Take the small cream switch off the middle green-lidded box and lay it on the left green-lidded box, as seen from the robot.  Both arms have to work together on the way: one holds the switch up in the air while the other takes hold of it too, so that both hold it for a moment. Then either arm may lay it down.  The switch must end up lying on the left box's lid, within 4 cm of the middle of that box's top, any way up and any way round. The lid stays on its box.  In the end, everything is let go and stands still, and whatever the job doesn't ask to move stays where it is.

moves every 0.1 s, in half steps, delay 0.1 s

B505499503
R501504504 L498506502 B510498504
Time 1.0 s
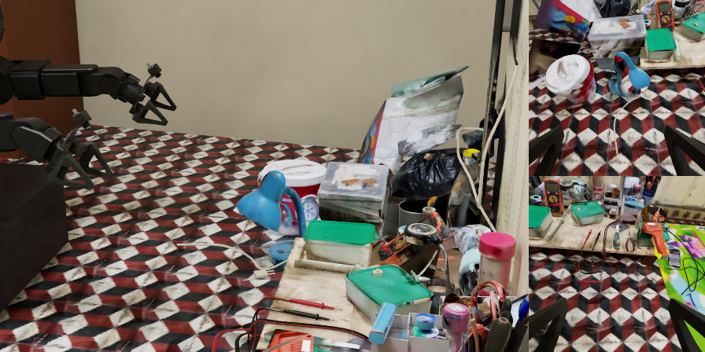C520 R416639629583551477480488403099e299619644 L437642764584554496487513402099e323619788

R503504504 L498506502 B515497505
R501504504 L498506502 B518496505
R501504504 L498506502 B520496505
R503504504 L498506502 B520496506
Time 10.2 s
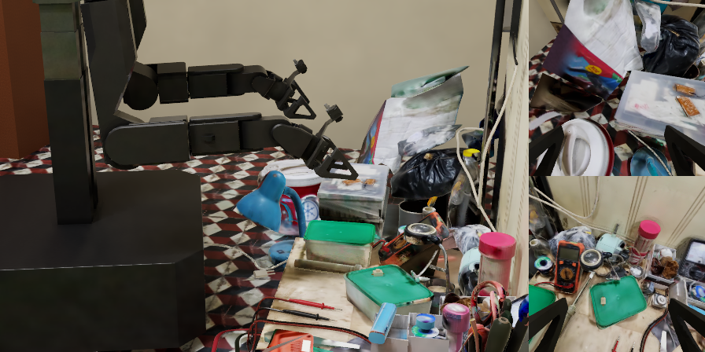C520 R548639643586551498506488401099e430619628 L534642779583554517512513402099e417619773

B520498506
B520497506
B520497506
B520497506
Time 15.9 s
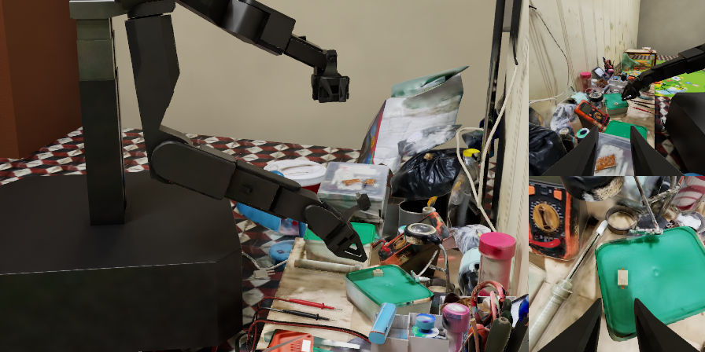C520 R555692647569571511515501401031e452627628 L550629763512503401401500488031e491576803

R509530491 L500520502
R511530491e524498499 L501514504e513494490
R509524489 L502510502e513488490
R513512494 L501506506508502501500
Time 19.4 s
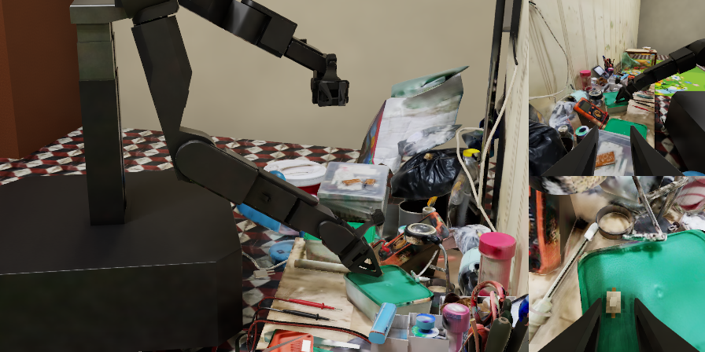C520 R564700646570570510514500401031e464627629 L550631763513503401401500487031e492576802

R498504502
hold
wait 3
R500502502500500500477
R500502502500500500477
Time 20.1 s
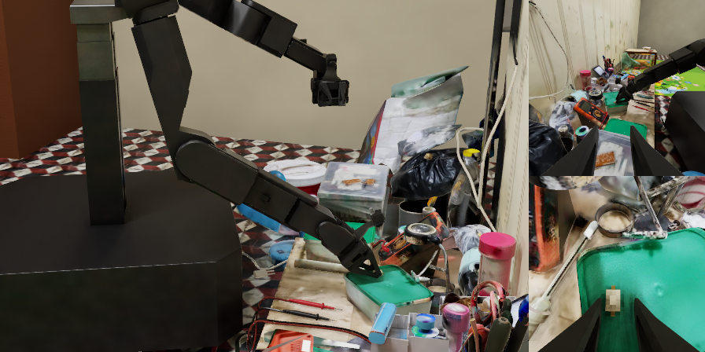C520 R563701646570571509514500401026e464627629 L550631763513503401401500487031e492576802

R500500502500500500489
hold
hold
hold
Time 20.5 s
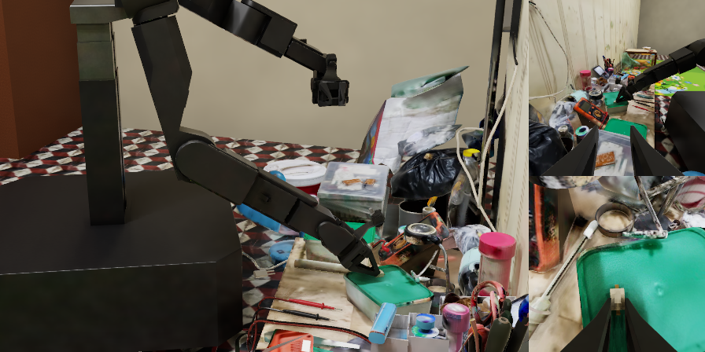C520 R563701646570571509514500401013e464627628 L550631763513503401401500487031e492576803

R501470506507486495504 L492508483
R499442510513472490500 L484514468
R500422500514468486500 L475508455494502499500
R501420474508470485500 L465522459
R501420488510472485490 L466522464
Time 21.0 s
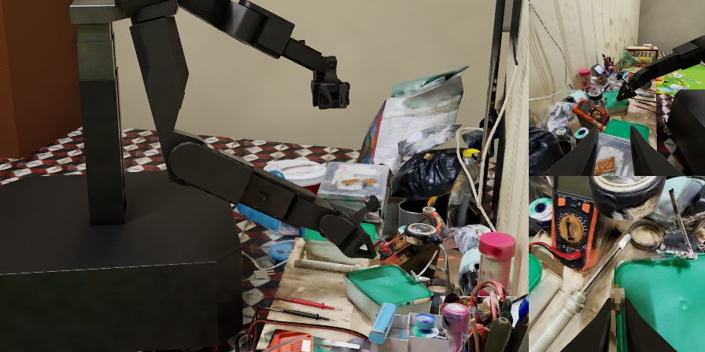C520 R562692653569565531534509406013e461626624 L549633757513505401401501487031e490578804

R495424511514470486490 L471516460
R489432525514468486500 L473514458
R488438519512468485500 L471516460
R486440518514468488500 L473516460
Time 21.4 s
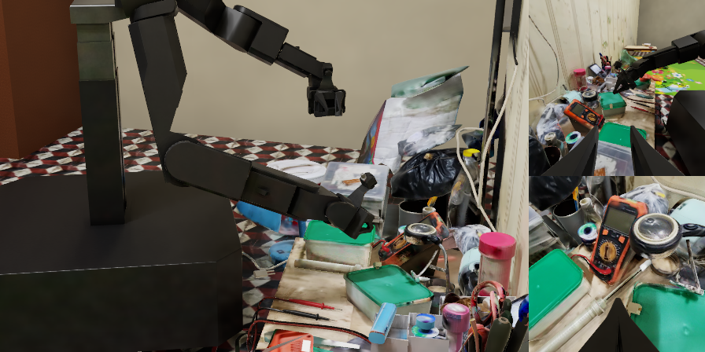C520 R560678659565555553556514418000e460624616 L546636748512505401401501488031e487582805

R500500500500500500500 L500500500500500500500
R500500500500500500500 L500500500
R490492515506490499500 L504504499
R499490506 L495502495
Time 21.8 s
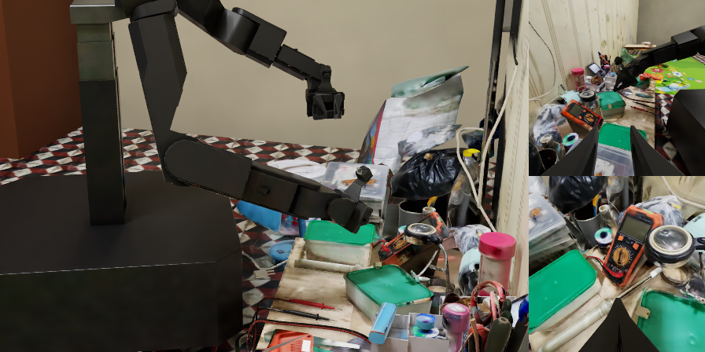C520 R558675661560552561564515424000e460622613 L545637746512506401401502488031e485583805

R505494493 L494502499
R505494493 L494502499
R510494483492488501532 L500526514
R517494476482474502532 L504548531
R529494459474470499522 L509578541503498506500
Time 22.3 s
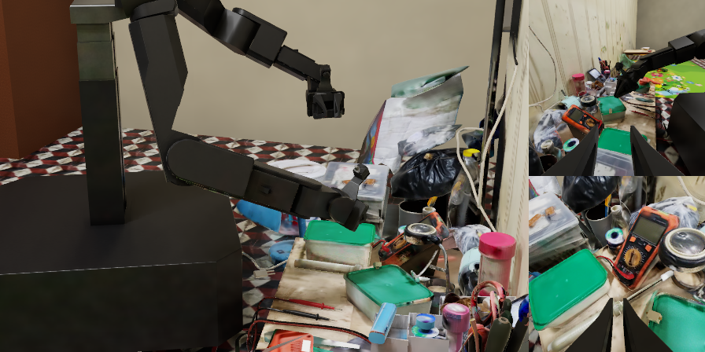C520 R557675664555552565570515430018e463621612 L545637748512502401401503488031e487584804

R533470446472472498500 L515544540503498506500
R515484462482484502500 L517524526505496505500
R511498479494498499500 L512530518504496501500e510518485
R499528492e502516496 L503530508e503520494
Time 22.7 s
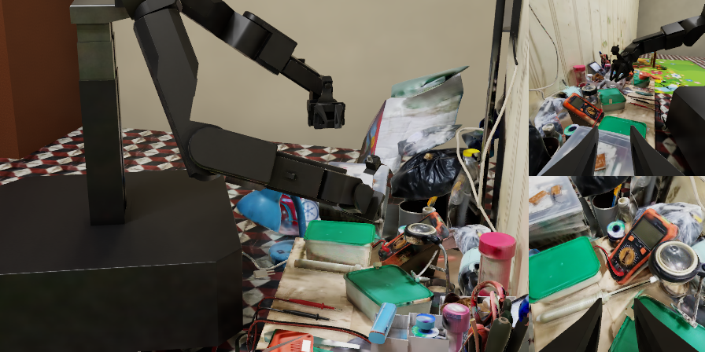C520 R561671658544562565580506440030e473615607 L547645754513502401401500487031e493585794

R506498485492486499500e516506484 L500518512e501516508
R502500480488486502500 L502514512
R524492473495498493500 L504514513
R516504486 L501520510
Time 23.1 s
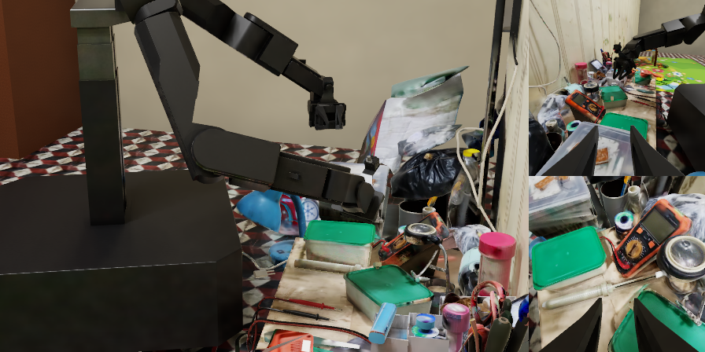C520 R560671658538565566584506446030e474615606 L548646755513503401401500487031e494586794

R505518489 L495526505
R506518487 L495526505
R506518487 L495524505
R506520487 L497528506
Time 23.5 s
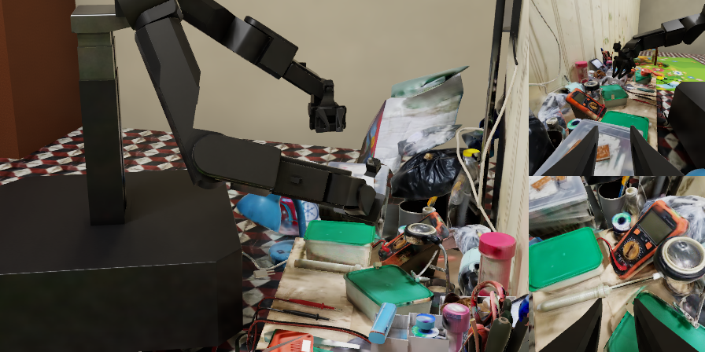C520 R561673658539564566584505446030e475618605 L548648755513503401401500487031e494588795

R511484477488488500500e518500482 L499512522e498510514
R513476479490488499500 L501506520e498508516
R529478477495498491500 L503508523e498510516
R512506487 L499520510
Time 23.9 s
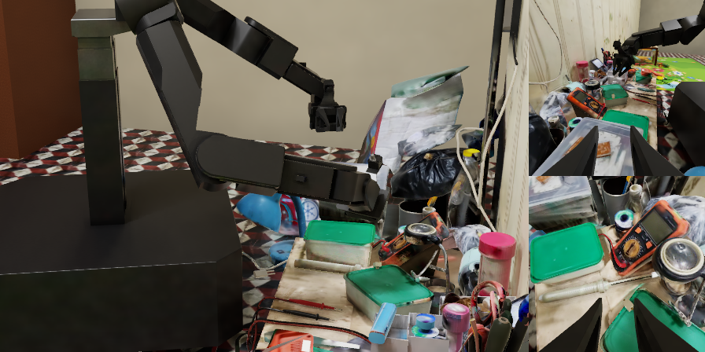C520 R562670657535567565587503450030e476618604 L548648758513503401401500487031e494589796

R499520494 L496524501
R499520494 L496524501
R499520494 L496524501
R499520494 L496524503
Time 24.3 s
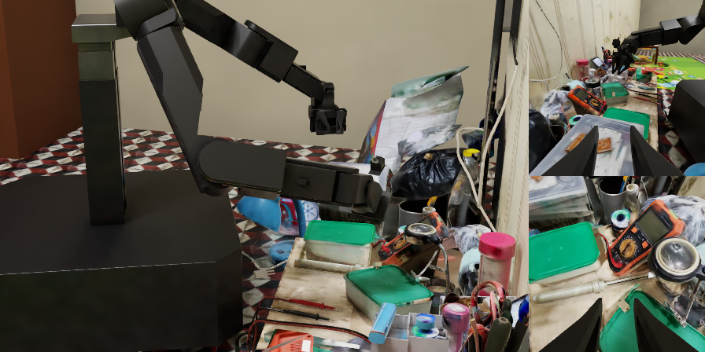C520 R563672656535567565587503450030e477620603 L549651758513503401401500487031e494591797

R499522492e496522498 L496526503e498524502
R504490484490486501500e518506488 L501510520e496512514
R504488484490486501500 L501508520
R526480483497498492500 L506506519e500510514
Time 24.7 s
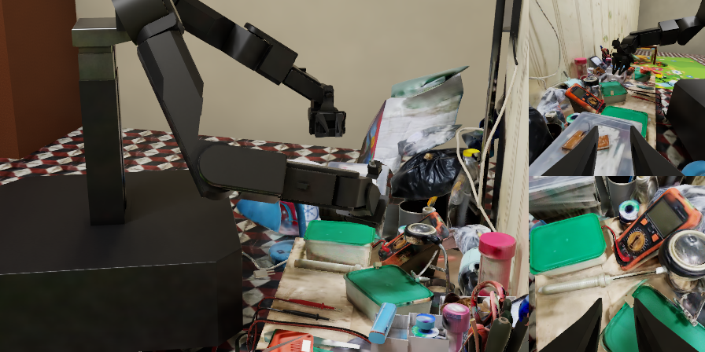C520 R560673656529570565589504455030e478622603 L548652759512503401401499488031e494593797

R514500486 L503516506
R500514488e495526493 L500518500
R501514492e495528493 L500522500
R501524490e495530493 L501524504e502526502
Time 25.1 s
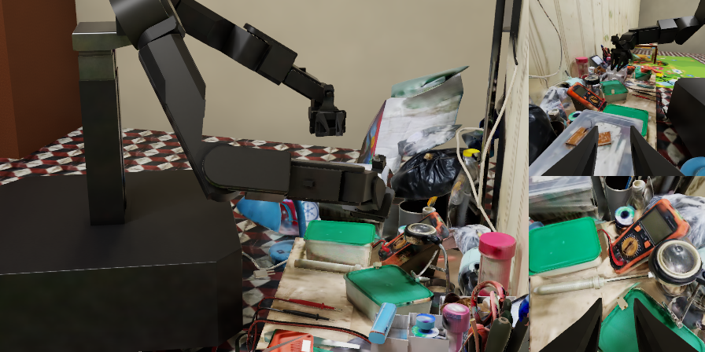C520 R563671656531570564590501456030e479623602 L548653760512504401401500488031e494594799

R500528488e495530493 L503526506e502528502
R500532488e497524496 L501532506e502526496
R504498480490488501500e520504486 L505516521e501514508
R505492478488488502500 L505510521
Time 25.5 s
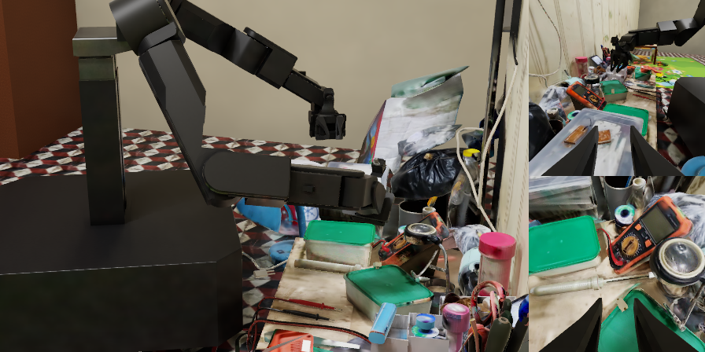C520 R562674656529571564591502458030e480625602 L548655760512503401401499488031e494596799

R523486479495498493500 L506508519e501510510
R510502487 L501516508
R499514490 L498520500
R500516488e495526493 L498518500
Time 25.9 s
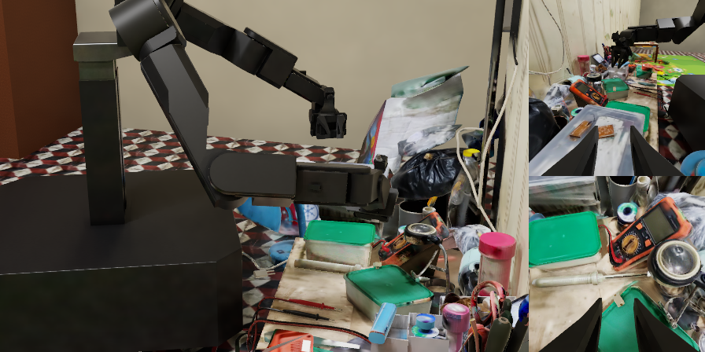C520 R564672655527573563592500461030e482626601 L549655763513504401401500487031e494597801

R499518490e495530493 L500520500
R501522492e495532493 L501522504e500528502
R499526490e495532493 L503526504e502532498
R499530490e497526496 L504530502e503528494
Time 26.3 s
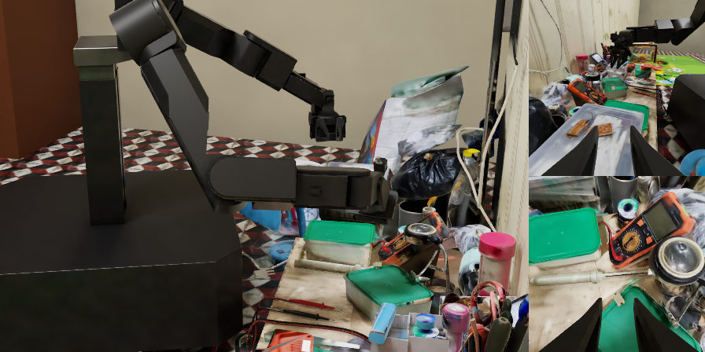C520 R564674655527573563592500461030e483628601 L549657762512503401401500488031e493599801

R504532484490488501500e523502497 L502524502e503522494
R505538476479474503500 L502518502
R521524478479472503500 L502510498
R523516479478472501500 L502506496
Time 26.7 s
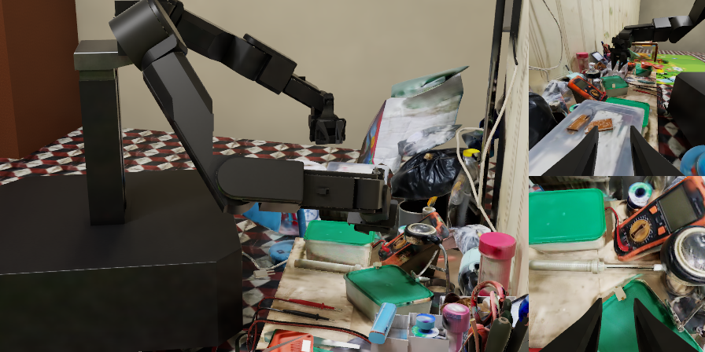C520 R564680653519578560596497474030e487627602 L549659763512504401401500488031e493601801

R510524481475472503500 L500506496
R504532484475470505500 L503506494
R503530490475470505500 L501506494
R505526493475470503500 L501504494
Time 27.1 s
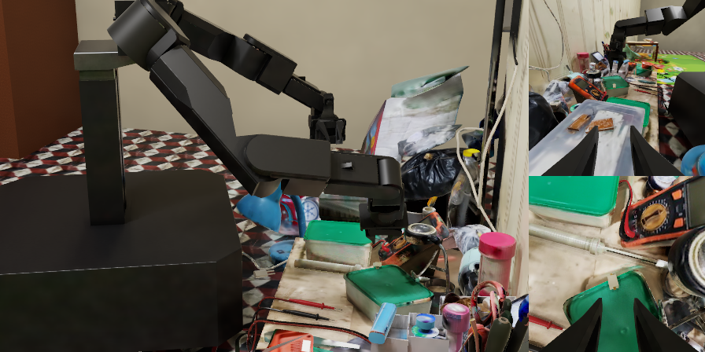C520 R566684650506587549600495497030e500616605 L549660763513504401401500487031e494601801

R499526508477468503500e558452537 L500502496
R497526512479472505500
R501518504484480502500
R504516502492492501500
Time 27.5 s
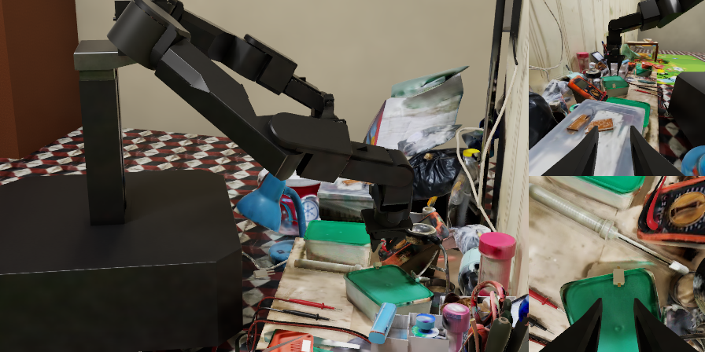C520 R565689651494593536598499518030e510608611 L549660763513504401401500487031e494601801

R500516502
R500516504
R501514508
R499516508
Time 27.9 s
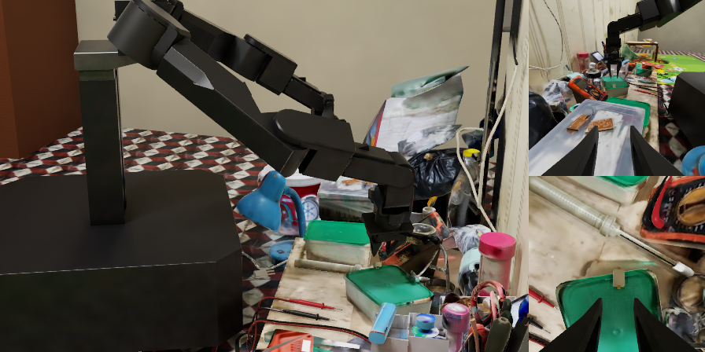C520 R565692651493594534598500520030e512607614 L549660763513503401401500487031e494601801

R497512506
R498506502
R500504502
R500504502
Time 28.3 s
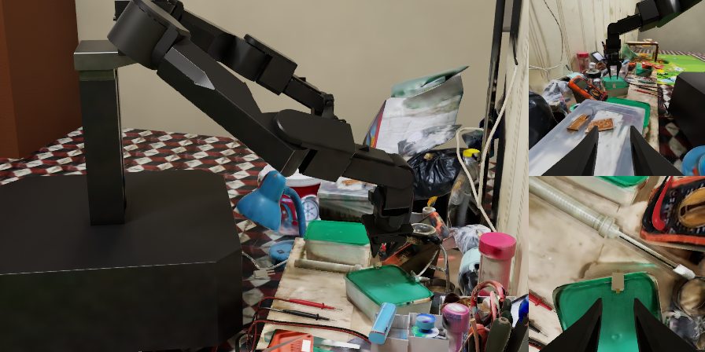C520 R565693652493594534598500520030e512607615 L549660763513503401401500487031e494601801

R498504502
R500504504
R500502504
R500502504
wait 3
R500510504
R499520508
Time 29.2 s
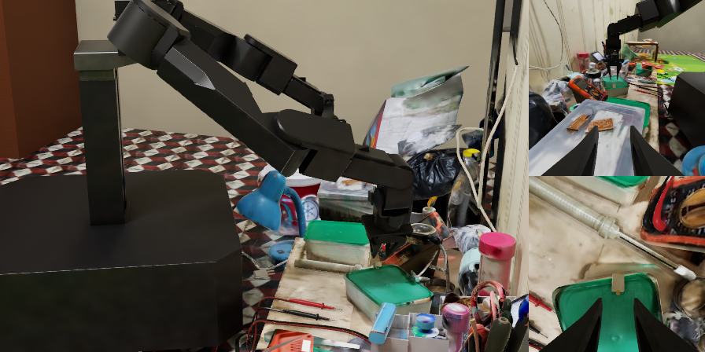C520 R565693652494594534598499520030e513608615 L549660763513503401401500487031e494601801

R497524508
R496516503
R496514500
R496516498
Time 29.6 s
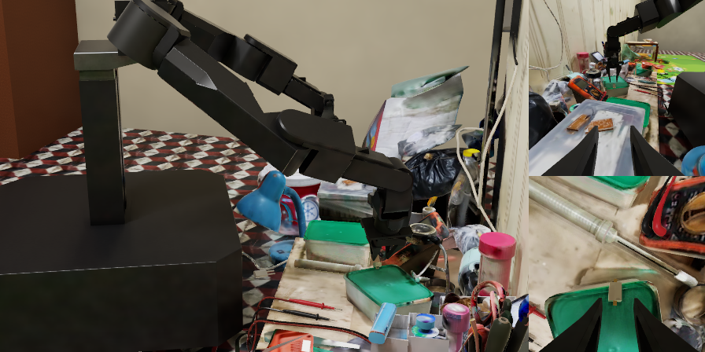C520 R566696654494594535598499520030e513608618 L549660763513503401401500487031e494601801

R494520501
R493520505
R491520505
R492516499
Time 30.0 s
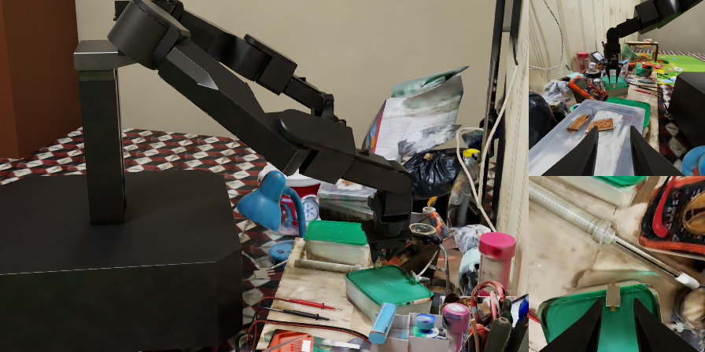C520 R566698655494594535598499520030e514609620 L549660763513503401401500487031e494601801

R493510495
R495508495
R495508495
R495506495
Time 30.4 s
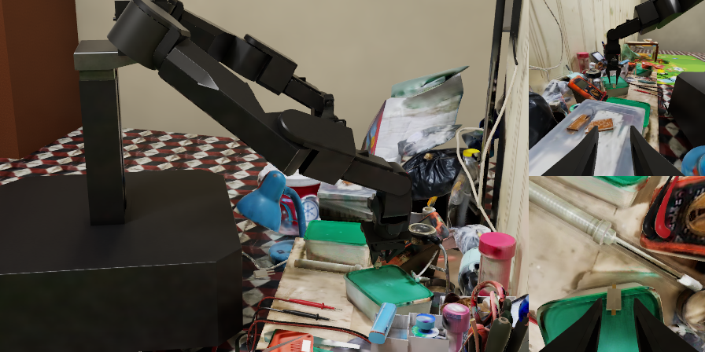C520 R566699655494594534598499520030e514609620 L549660763513503401401500487031e494601801

R494506497
R496504500
hold
hold
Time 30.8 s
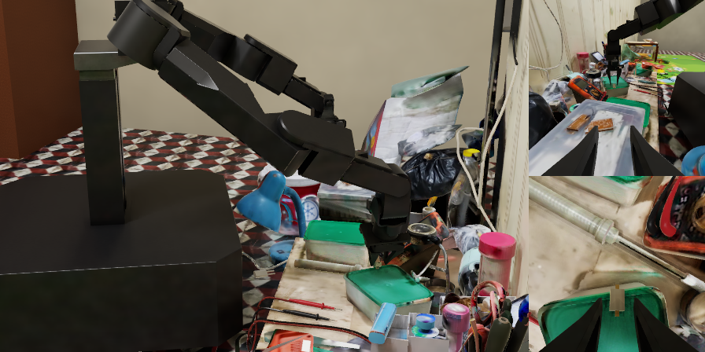C520 R565699655493594534598500520030e514609620 L549660763513503401401500487031e494601801

hold
R500502500500500500491
R500502500500500500491
R500502500498500500481
R500502500500500500487
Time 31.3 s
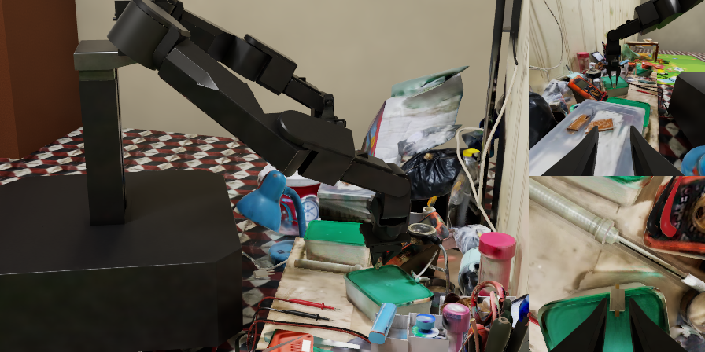C520 R565699655493594534598500520017e514609620 L549660763513503401401500487031e494601801

R500502504502500500495
hold
hold
R498502500498500500504
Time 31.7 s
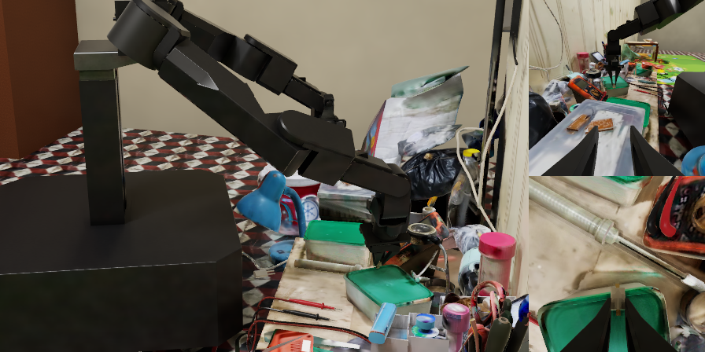C520 R565699655493594534598500520013e514609620 L549660763513503401401500487031e494601801

hold
hold
hold
hold
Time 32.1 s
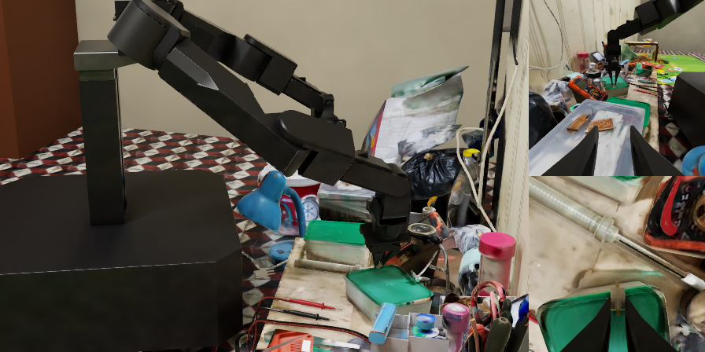C520 R565699655494594533598499520013e514609620 L549660763513503401401500487031e494601801

R498504500
R498504498
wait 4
R497472506516500502500 L491498479
R495442509530502506500 L483492460
R504446499522502501500 L478486467494502499500
R516436486519504496490 L471492476
R509420507528504500490 L474496468
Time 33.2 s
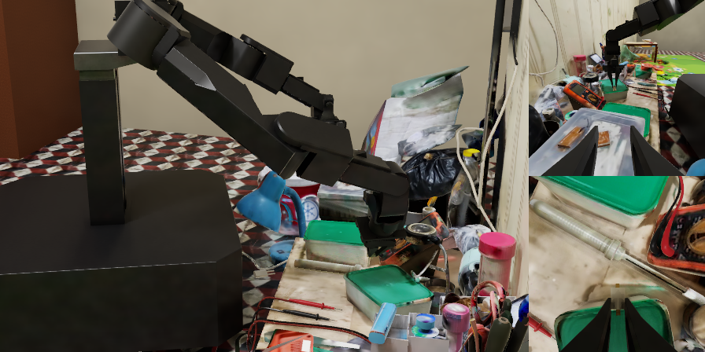C520 R562694658489588546598501520013e512609616 L548659755513504401401501487031e491602804

R513434512523502497490 L473492476
R504442513522502499490 L477492471
R493436527530504504490 L480494465
R500448514522504499490 L479494475
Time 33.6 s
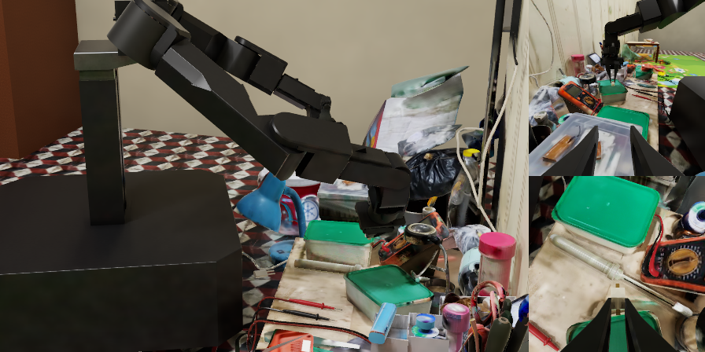C520 R560684664488578562598501519013e510608611 L546658748513504401401500486031e487604807

R500452516522504499490e491490473 L477496475
R490446529528504501490e489492474 L484496468
R495462511514500498490 L483496476
R489466521520500500490 L481496471
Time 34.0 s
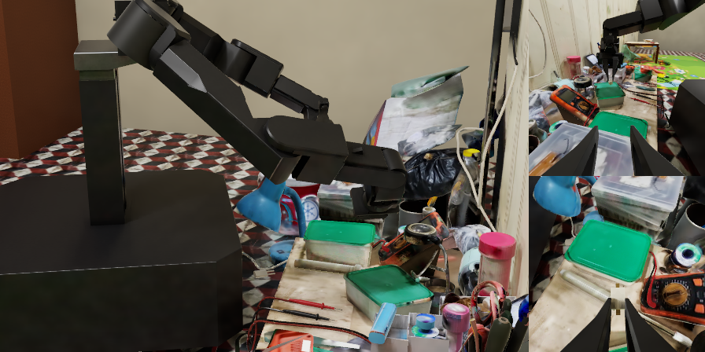C520 R557675671487565575599500517013e507609607 L543657740513504401401500487031e484606808

R486458534528502501490 L486500464
R493462525522502499490 L486496470
R491466527520502499490 L486498466
R489458541528504501490 L490498454
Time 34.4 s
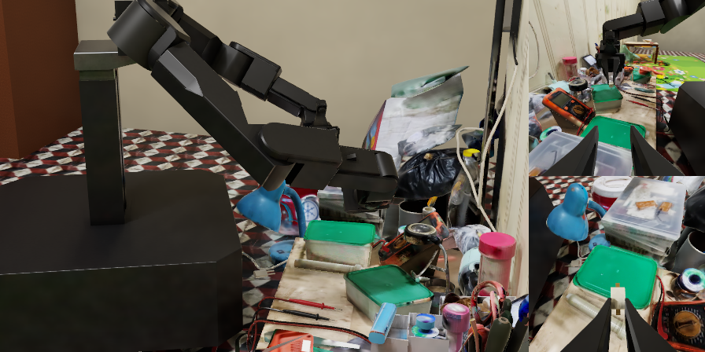C520 R553671679485552584599501517013e505612606 L542657734514504401401500486031e483608808

R492466531522502501490e495502491 L487496458
R487472537522502501490e496502498 L486498450496506500500
R482466548528500500490 L492500449e496528481
R487470537522500499490 L493498457e494526485
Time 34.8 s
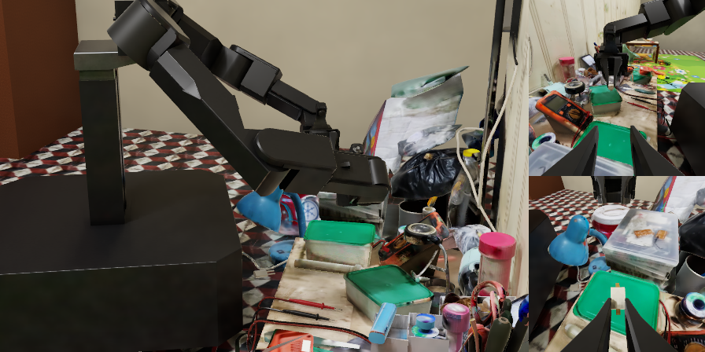C520 R549666687487536593599501514013e502615606 L541657727514505401401500486031e483610806

R484482534518500502490 L491498457
R488468547524502501490 L495502463
R485466557526500499490 L495498461
R489476537516498498490 L492498471
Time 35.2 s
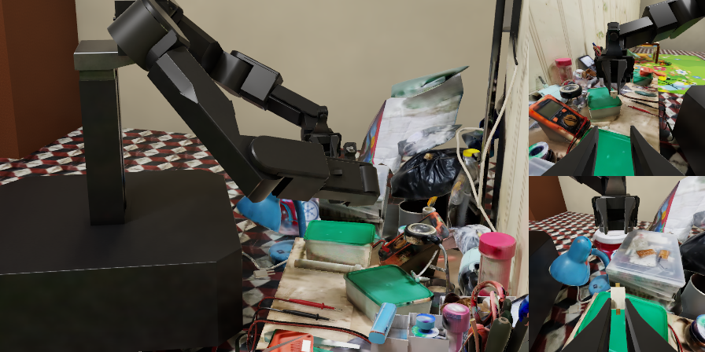C520 R545664693488522597599501512013e500619607 L541658719513505401401500487031e484614803

R497480526512498500490 L493498477
R503476523514500498490 L496502481
R501480526512502498490 L497500477
R497486526510500499490 L495500479
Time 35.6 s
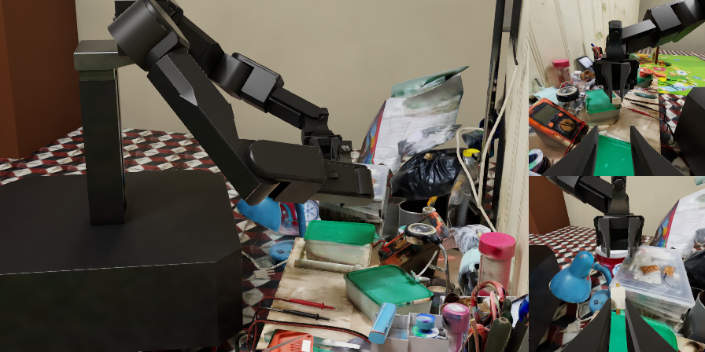C520 R543662698487513598599501513013e499622609 L541658715513504401401501487031e485615801

R498482520510500499490 L496500483
R501480520510500497490 L496502487
R501480520510500499490 L496502485
R500482520508500499490 L496502485
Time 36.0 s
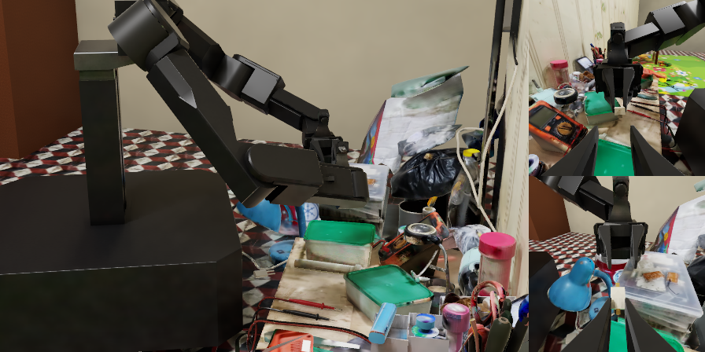C520 R541661701488508599599501512013e498624610 L541658713512504401401501488031e485616800

R502480516508500499490 L497500490
R505482511506500497490 L497500494
R507482507
R507484507
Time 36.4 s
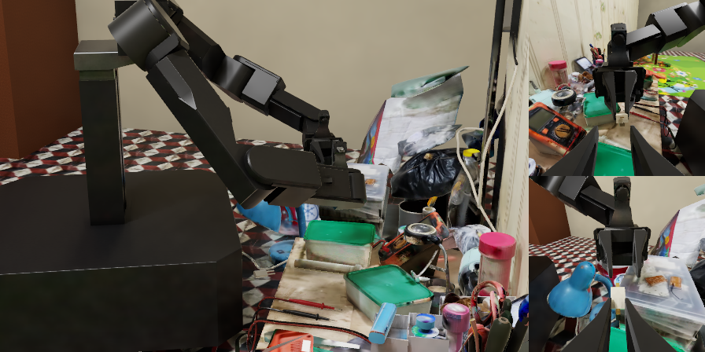C520 R540661703488505599599502512013e497625611 L541658711512504401401501488031e486616799

R507486505
R507486505 L496502500
R507486505
R506490503
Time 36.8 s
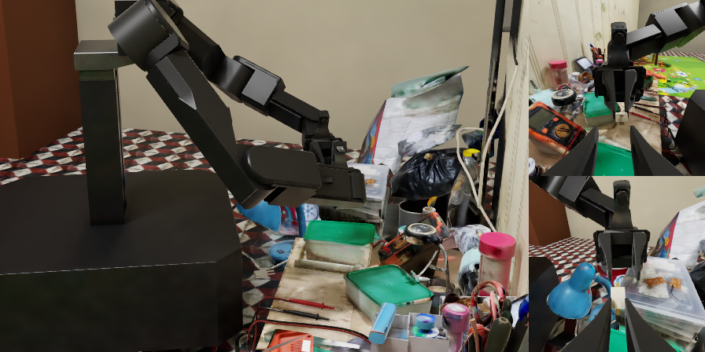C520 R540660703488504599599502512013e497625611 L541658711512504401401500488031e485616799

R504492502
R506494501
R504496500
hold
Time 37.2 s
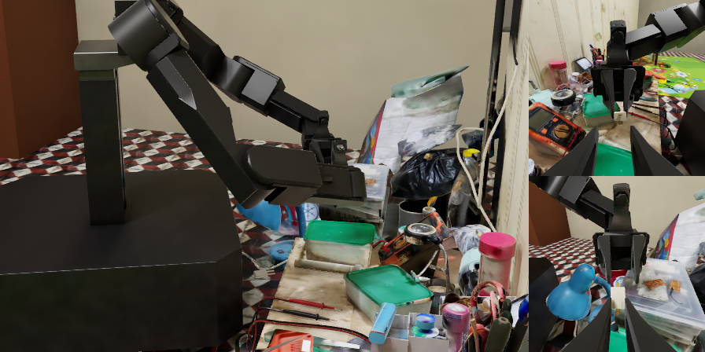C520 R541659703488504599599501512013e498625611 L541658711512504401401500488031e485617799

hold
hold
L499502490
L500502482
L499500476
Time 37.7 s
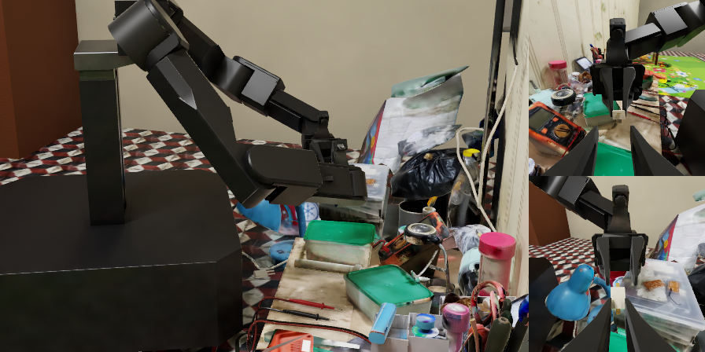C520 R541659703488504599599500512013e498625611 L541658710513504401401500487031e485617799

L500496482
L500498486
L501500488
L500500482
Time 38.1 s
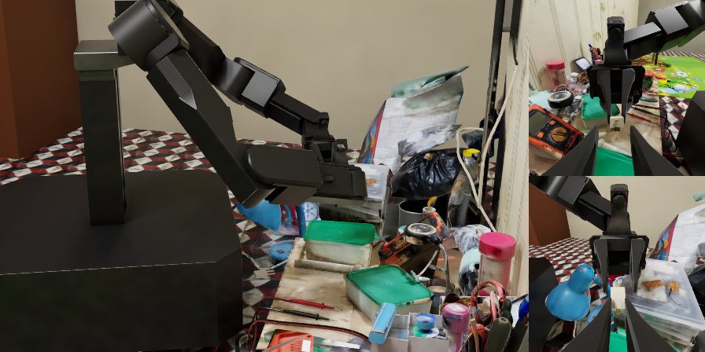C520 R541659703488504599599500512013e498625611 L541658707512504401401500488031e486618797

L501498478
L500498484
L501498492
hold
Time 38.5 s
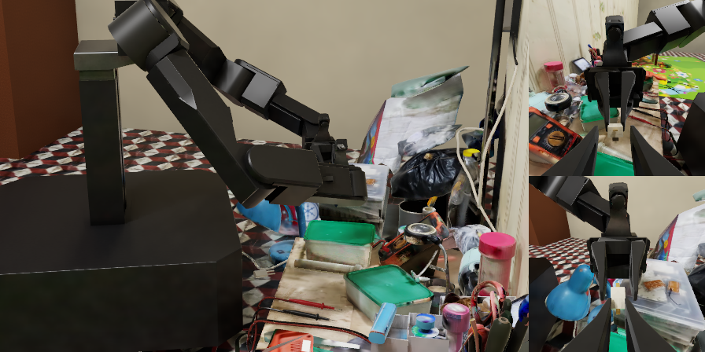C520 R541659703488504599599500512013e498625611 L541658705512504401401500488031e486618796

hold
hold
L500500500500500500477
L500500498500500500477
L500500500500500500488
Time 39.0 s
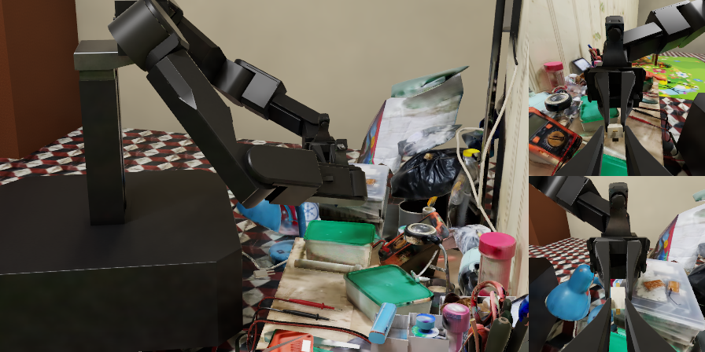C520 R541659703488504599599500512013e498625611 L541658705512504401401500488016e486618796

hold
hold
hold
L500500500500500500504
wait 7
L500500500500500500525
L500500500500500500525
